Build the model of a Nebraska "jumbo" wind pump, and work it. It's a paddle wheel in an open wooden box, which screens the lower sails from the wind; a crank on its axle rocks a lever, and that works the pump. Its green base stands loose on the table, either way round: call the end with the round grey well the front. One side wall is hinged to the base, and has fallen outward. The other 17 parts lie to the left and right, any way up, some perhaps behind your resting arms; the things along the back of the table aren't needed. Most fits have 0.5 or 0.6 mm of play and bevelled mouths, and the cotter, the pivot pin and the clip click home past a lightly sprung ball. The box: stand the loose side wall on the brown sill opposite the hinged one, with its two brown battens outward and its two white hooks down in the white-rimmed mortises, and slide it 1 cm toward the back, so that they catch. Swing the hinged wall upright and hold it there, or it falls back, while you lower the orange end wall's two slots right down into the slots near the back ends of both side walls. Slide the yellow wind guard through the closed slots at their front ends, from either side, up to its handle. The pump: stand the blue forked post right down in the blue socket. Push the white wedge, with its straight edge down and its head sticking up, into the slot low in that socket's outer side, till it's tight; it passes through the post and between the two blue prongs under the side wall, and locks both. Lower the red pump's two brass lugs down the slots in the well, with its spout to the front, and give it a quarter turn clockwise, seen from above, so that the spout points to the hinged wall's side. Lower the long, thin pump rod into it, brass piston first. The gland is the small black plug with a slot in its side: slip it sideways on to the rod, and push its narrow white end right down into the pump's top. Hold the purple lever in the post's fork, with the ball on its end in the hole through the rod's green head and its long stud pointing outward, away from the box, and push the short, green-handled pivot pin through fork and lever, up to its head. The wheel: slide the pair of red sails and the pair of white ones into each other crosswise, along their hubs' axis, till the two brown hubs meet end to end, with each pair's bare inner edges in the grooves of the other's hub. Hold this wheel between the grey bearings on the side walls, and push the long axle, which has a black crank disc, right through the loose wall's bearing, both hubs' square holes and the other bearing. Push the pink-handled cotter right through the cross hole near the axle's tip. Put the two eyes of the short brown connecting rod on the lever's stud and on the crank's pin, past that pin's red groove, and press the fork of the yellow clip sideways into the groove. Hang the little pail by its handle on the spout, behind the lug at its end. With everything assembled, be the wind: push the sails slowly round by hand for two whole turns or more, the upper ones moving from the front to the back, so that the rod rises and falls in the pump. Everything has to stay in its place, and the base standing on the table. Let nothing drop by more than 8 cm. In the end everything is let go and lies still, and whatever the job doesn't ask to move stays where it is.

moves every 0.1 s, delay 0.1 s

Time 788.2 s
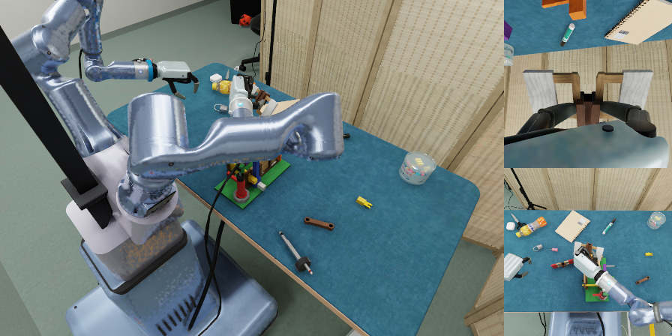C548 R497628444571548551441502581026e524577344 L437648480533594489585475546034e384561464

R466503515498488493490
R465505514498488494490
R465506513498488493490
R463507512498488493490
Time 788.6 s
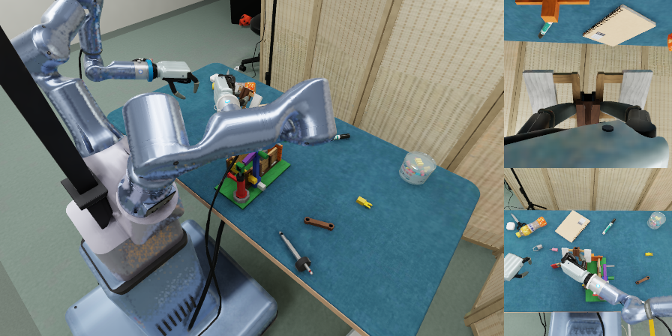C548 R484630450567543561429510570026e521576352 L437648480533594489585475546034e384561464

R477504508499493496490
R478508507499493496490
R473512508499491495490
R466513508498489495490
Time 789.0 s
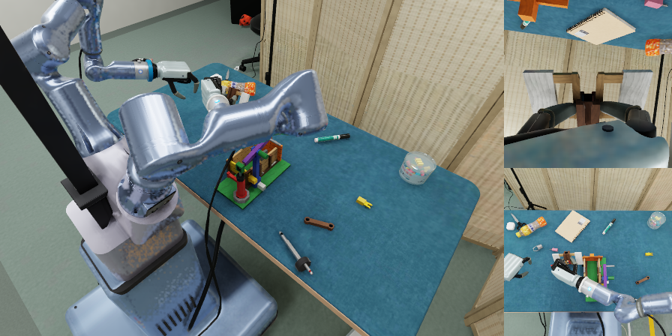C548 R474633453562540567423516562026e518576358 L437648480533594489585475546035e384561464

R475509506499492496490
R483511505499495497490
R487515503499496498490
R488515502499496498490
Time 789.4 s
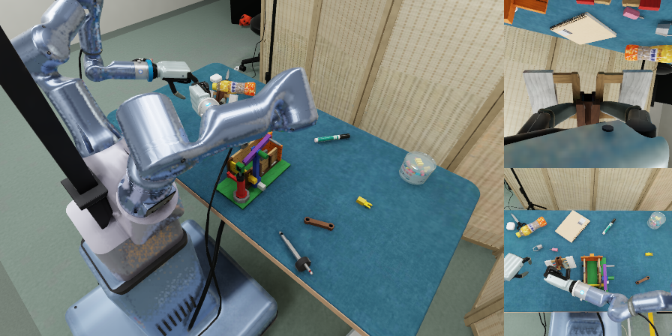C548 R466638454558538572419520555026e515578362 L437648480533594489585475546035e384561464

R491512502500497498490
R492509502
R493507501500498499490
R494506502
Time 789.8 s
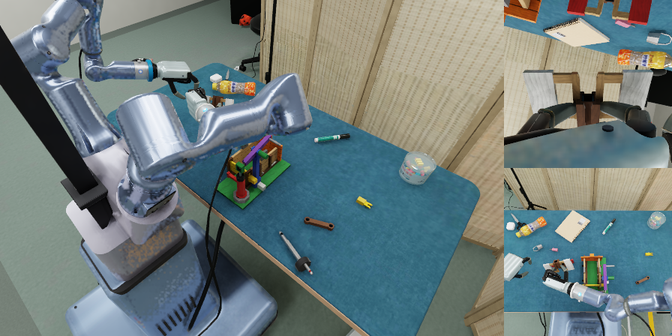C548 R463642455557538573418522552026e513582364 L437648480533594489585475546035e384561464

R495506502
R494507501499498499490
R494506501
R496503501
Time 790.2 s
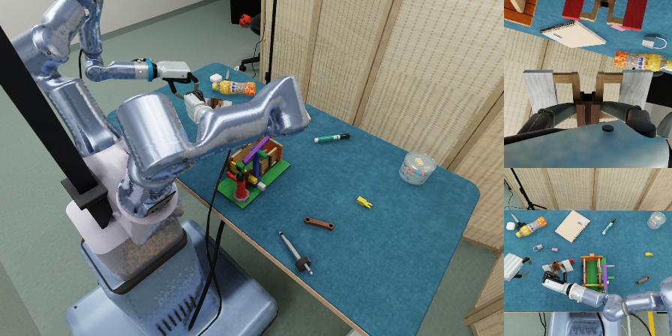C548 R462645455556538574417523551026e512583364 L437648480533594489585475546035e384561464

R497501501
hold
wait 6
L498476503500499502500
L496452505500499504500
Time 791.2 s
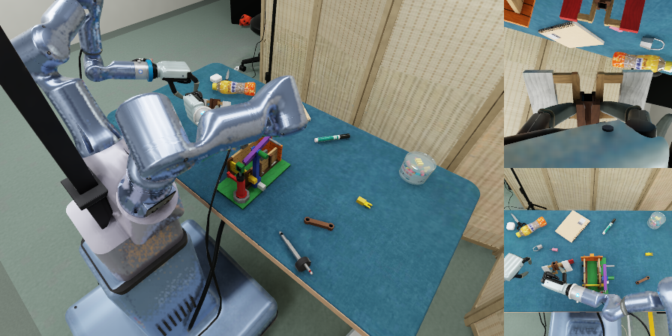C548 R461645455556537574417523551026e512583365 L436646480531594488585478547035e384554462

L495438513501498508496
L491439515500496513500
L493447515500495516500
L497454513501495517500e478438440
